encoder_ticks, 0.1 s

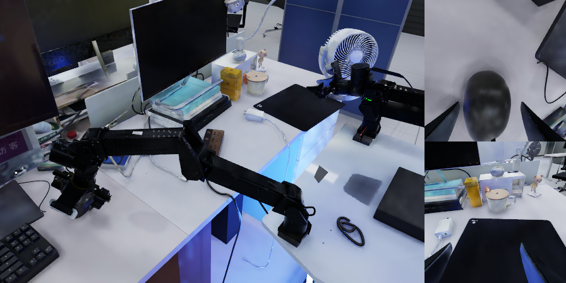R joints 1 1 1 -10 1 6, 242 -300 133, 97 0 -22, -2 -100 -9, 88. L joints 32 155 149 -59 2 -83, 525 612 28, 35 17 -92, 84 37 39, 76. Camera -193 900 742, 50 -63 -59, -78 -63 1
2061,2062,2061,1936,2065,2111,88,2407,3809,3743,1380,2073,1107,76

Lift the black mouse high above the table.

2061,2062,2061,1936,2065,2111,88,2407,3830,3770,1369,2067,1103,72
